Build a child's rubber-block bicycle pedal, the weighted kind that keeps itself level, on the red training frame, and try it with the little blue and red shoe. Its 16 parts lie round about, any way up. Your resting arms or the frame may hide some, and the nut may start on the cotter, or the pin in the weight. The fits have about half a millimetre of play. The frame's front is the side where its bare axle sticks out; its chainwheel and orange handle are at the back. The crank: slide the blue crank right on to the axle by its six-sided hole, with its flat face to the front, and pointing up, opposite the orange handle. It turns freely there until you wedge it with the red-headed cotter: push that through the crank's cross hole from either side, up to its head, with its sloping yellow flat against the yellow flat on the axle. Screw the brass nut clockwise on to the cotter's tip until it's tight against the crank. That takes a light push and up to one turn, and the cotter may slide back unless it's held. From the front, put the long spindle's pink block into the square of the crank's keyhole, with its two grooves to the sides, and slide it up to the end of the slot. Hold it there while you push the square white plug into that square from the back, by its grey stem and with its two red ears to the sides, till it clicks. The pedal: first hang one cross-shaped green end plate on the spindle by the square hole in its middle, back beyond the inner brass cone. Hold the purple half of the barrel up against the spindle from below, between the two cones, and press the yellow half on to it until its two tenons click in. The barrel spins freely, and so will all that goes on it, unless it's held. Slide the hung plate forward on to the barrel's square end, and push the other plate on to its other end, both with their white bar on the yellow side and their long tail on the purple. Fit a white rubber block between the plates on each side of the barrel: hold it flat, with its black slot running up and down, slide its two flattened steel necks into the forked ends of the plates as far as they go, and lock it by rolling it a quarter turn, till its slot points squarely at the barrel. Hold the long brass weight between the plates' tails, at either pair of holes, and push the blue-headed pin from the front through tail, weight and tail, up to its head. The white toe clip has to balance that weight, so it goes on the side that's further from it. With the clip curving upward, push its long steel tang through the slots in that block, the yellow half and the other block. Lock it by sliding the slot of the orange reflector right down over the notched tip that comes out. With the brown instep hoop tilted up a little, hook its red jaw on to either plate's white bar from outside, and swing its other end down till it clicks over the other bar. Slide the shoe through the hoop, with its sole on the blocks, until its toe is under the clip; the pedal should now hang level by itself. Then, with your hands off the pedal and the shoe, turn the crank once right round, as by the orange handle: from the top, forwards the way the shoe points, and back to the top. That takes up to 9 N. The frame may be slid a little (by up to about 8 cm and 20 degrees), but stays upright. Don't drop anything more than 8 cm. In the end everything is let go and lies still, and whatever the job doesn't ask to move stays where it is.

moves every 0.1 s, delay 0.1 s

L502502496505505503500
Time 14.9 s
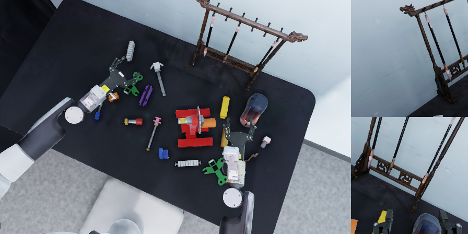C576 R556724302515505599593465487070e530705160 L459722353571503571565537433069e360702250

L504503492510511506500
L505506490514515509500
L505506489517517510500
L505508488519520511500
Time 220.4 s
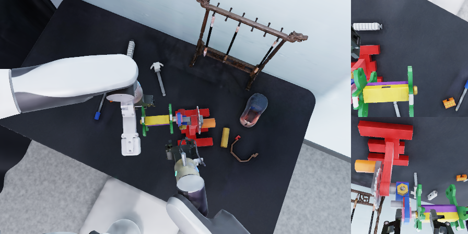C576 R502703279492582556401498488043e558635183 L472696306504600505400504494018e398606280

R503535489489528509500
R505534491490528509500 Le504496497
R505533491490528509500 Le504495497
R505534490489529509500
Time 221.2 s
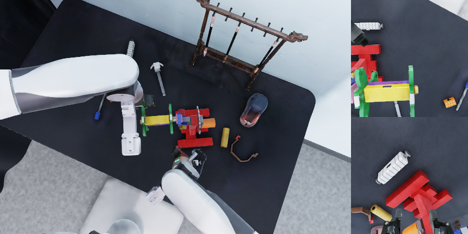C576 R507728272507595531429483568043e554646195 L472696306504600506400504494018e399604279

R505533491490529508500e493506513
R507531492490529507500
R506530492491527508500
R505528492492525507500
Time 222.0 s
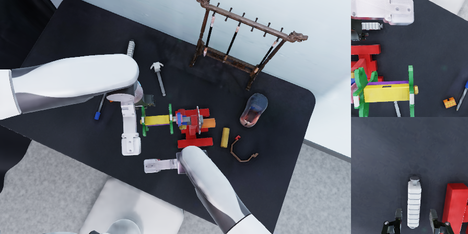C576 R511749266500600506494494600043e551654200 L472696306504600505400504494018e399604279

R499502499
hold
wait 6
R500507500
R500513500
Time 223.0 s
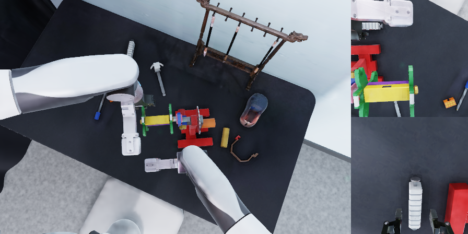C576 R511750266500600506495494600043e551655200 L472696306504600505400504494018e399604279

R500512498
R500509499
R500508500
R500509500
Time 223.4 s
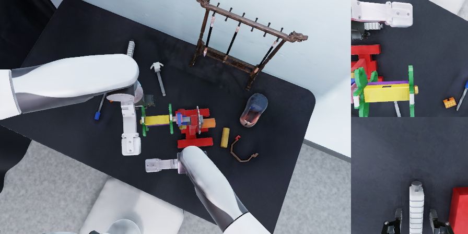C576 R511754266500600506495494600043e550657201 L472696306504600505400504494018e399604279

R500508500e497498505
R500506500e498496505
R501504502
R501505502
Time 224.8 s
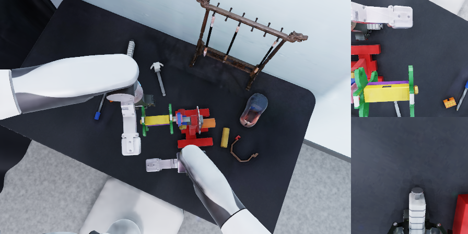C576 R511759266500600505495495600020e549657202 L472696306504600505400504494018e399604279

R500500500500500500481
R500500500500500500481
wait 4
R500493500 L500499505500498497500
R500487500 L501498509500496493500
R498479502500504504490 L499500515500494489500
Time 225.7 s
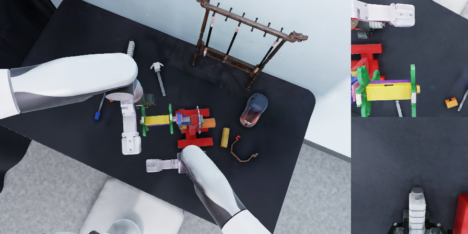C576 R511758266499600505495495600020e550657202 L473695307507600506401508492018e397605279

R496476502500507507490 L498502518499494487500
R495474503501511511490 L497506519499493487500
R492473503500514515490 L498511519499493486500e468524512
R491475504500518519490 L497517518499494486500e468529513
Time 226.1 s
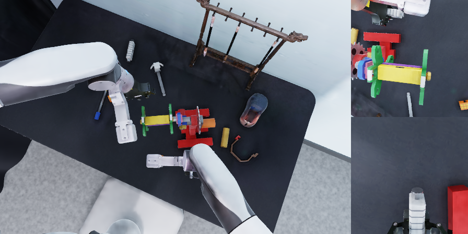C576 R509748266487599505507496600020e552655197 L474696315525596507405526484018e388608281

R490479503500521521490 L498520516498493486500
R491482503499523522490 L498519513498494489500
R490482503499522523490 L498518511498496491500
R491483504500522523490 L497512505499498496500e489517504
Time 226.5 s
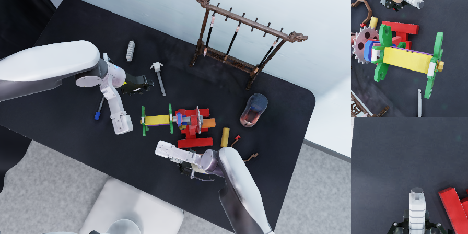C576 R503739268459590512536504593020e556659187 L474702322542590509413543476018e378616285

R492484503499523523490 L497507501e493512503
R491485502499522523490 L500502498
R491486502499522523490 L499502498
R491486502499522523490 L498502499
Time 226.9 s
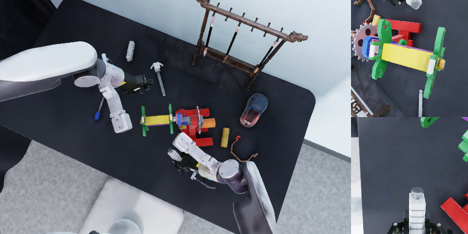C576 R499731270437572529560521577020e558664176 L474704323544589509414545475018e376620286

R492487502499521523490 L498502499
R492487502499521523490 L499502499
R492488502498521523490
R491488501498521523490
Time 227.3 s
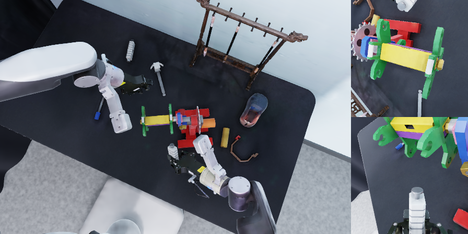C576 R495724272429549550570544556020e557668165 L473704323544589509414545475018e376620286

R491489502499521523490
R491489501499521524490
R491489501498521524490
R491490501498520524490
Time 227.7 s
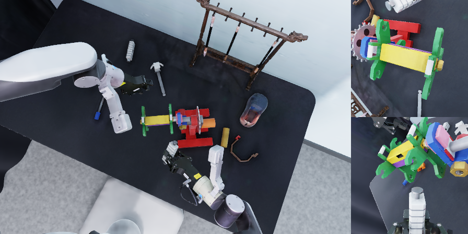C576 R493718275435525572565568534020e556671156 L473704322544589509414545475018e376620286

R490489502499520524490
R490489503499520524490
R488488502498520524490
R488488503498520524490
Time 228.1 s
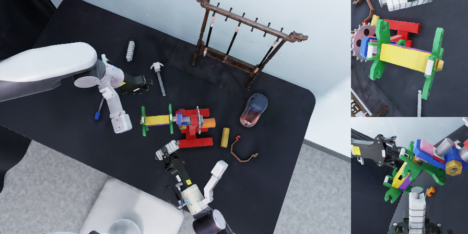C576 R491713277455507589546587516020e552677152 L473704322544589509414545475018e376620286

R487486503499519525490e479533496
R488487504499518523490e477535498
R490490504499516521490
R491491505500512516490
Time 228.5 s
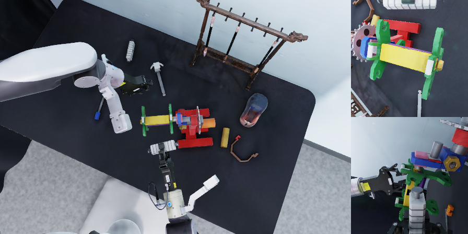C576 R489708279482498598519598506020e546688152 L473704322544589509414545475018e376620286

R493492506500509512490
R495494507500505508490
R496496508500502504490
R498498508
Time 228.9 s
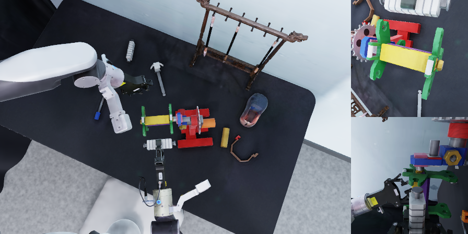C576 R486706281493496600504600504020e540696154 L473704322544589509414545475018e376620286

R499498508
R500498508
R500498507
R500498504
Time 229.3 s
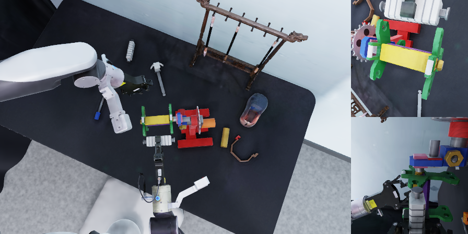C576 R486705284494496600504600504020e538697156 L473704322544589509414545475018e376620286

R500498502
R500498501
R500498501
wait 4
R498500502500504500490
R497501503499508500490
R495501503499505500490
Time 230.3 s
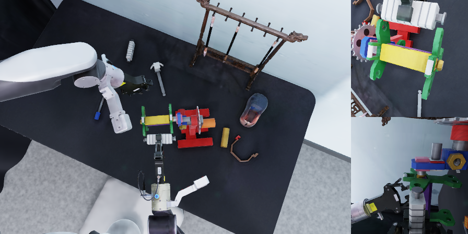C576 R487705285498496600504600504020e537699158 L473704322544589509414545475018e376620286

R497500503
R500501504
R500501504
R500501504
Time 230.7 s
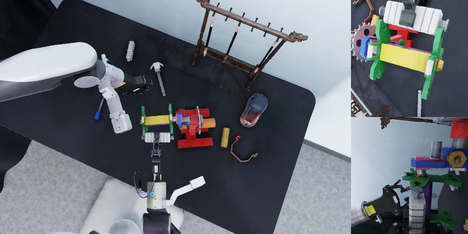C576 R485705286501497600504600503020e535701160 L473704322544589509414545475018e376620286

R500501503
R502501503
R503501503
R503501503
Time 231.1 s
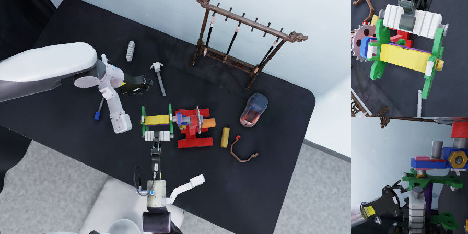C576 R485705287501497600504600503020e535701161 L473704322544589509414545475018e376620286

R501501503
R500501503500499500490
R500501504500498500490
R501500503500495499490
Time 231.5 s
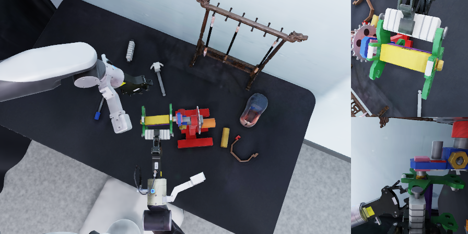C576 R485705289500497600504600503020e535701161 L473704322544589509414545475018e376620286

R502500502500493499490
R504500501500496499490
R503501500
hold
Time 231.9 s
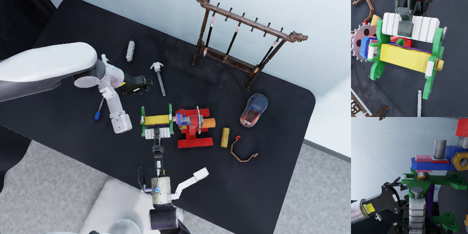C576 R485705289493497600504600503020e538699161 L473704322544589509414545475018e376620286

hold
hold
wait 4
R500500501499500500490
R500500503498500499490
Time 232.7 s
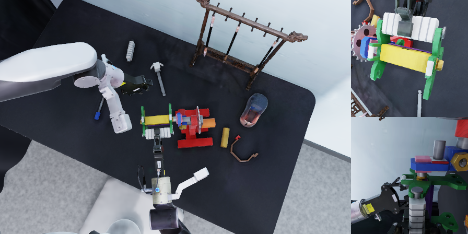C576 R485705289493498600504600503020e538699161 L473704322544589509414545475018e376620286

R500499504
R499497504499500500490
R499498504
R499498504
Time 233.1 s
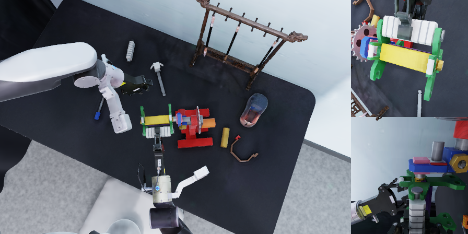C576 R486705290493500600505600501020e538698162 L473704322544589509414545475018e376620286

R499499502
hold
hold
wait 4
R500501500497500500490
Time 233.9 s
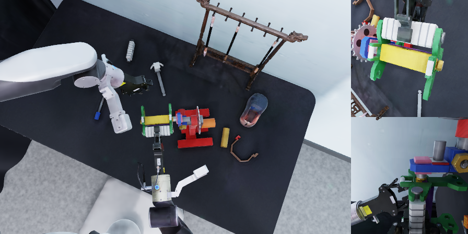C576 R485705291493500600505600501020e538698163 L473704322544589509414545475018e376620286

R500503500494500500490
R500503500492500499490
R500505499490501499490
R500503499491501499490
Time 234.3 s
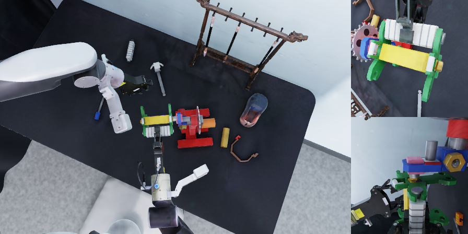C576 R485708291494510599505599490020e539697164 L473704322544589509414545475018e376620286

R500501500492500499490
R500500500496500500490
R500498500
hold
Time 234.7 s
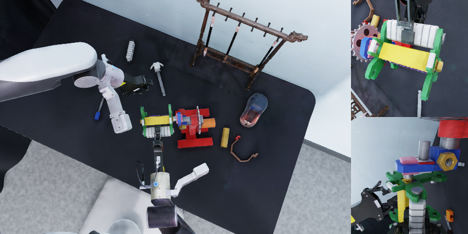C576 R486709291494520598506598481020e540696166 L473704322544589509414545475018e376620286

hold
R500502500495500499490
R500505500489500499490
R499504502487500499490
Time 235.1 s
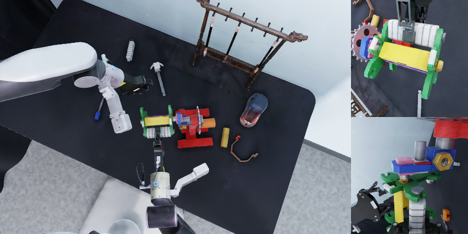C576 R486710291495525597506597475020e541696167 L473704322544589509414545475018e376620286

R499504502486500499490
R499501502492500499490
R499501503492500499490
R500505503488501499490
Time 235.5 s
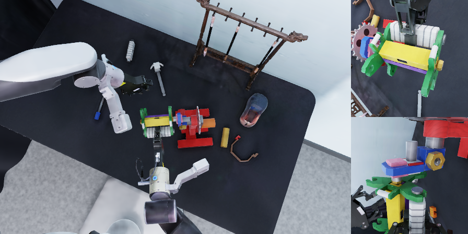C576 R486713291496541591507591459020e542693174 L473704322544589509414545475018e376620286

R500502504491501499490
R500502504492500499490
R500504503489500499490
R500501503493500500490
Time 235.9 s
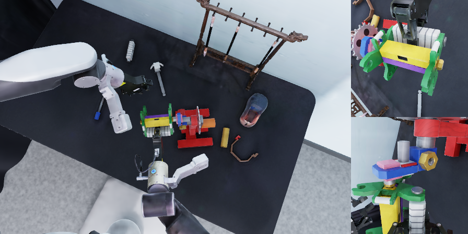C576 R486715292497555584508584446020e542692180 L473704322544589509414545475018e376620286

R500499502e497502504
hold
hold
hold
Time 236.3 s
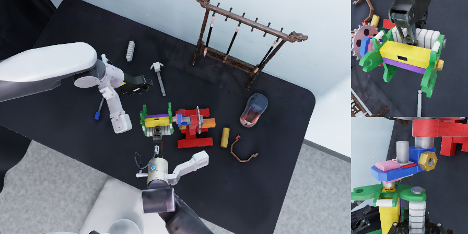C576 R486715292497558581507581442020e542691183 L473704322544589509414545475018e376620286

hold
R500500501500500499514
R500500501500500499509
R500500500500500500507
hold
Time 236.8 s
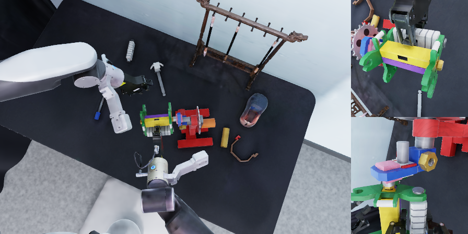C576 R486715292497558581508581442028e542691183 L473704322544589509414545475018e376620286

hold
hold
R500497496 L497504506498493497524
R500494493 L495509511497486494524
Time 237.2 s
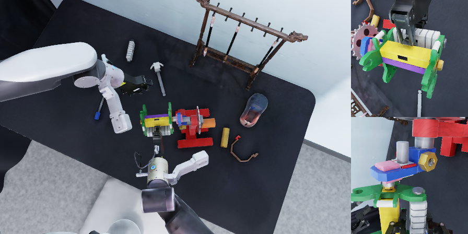C576 R486715292497558581508581442028e542691183 L473704323544589509415545473022e375621286

R501492489 L492514515495480491517
R501491486 L491517516494477490500
R502491485 L489520519493474488500
R503491485 L489521520493472487500
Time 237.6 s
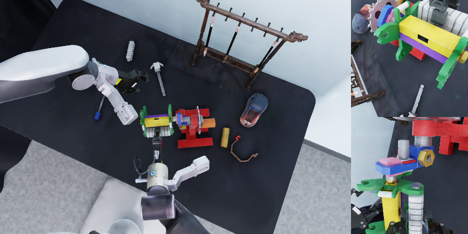C576 R486711288497558582508581442028e544690180 L471709330552584518434553447042e370626286

R512496483499496500500 L487522521493470488500
R520501481498493500500 L488522520492471488500
R538506477498492498500e515485443 L489522520492471487500e488532499
R546507474498489497500e515477434 L488523521493471487500e490533499
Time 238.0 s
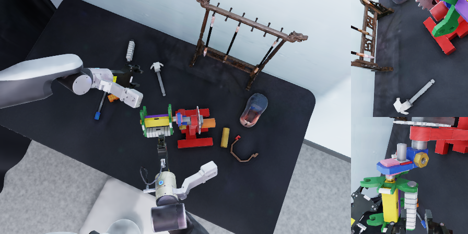C576 R491709281490558581512581443028e549684169 L466717339556576533473555421042e364635286

R552507468498489495500 L487524520492471487500
R554502467499489492500 L487524521492471488500
R553496465500490489500 L487523522493471488500
R552491465501492488500e495458448 L488523521493471488500
